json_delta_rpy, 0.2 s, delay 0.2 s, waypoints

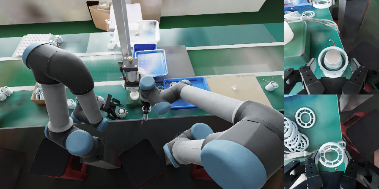R 220 -46 94, 0 0 -100, -99 17 0, 52. L 226 127 35, -16 -75 -65, -98 21 0, 72. Camera -173 -4 945, 50 -2 -86, -6 -100 -2

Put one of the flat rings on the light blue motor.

{"right": {"position": {"x": -4.9, "y": 45.9, "z": 9.4}, "rotation": {"roll": 0.0, "pitch": 0.0, "yaw": -2.0}, "grip": 0.14}, "left": {"position": {"x": 1.3, "y": 2.6, "z": -3.8}, "rotation": {"roll": -11.7, "pitch": 2.4, "yaw": -0.2}}}
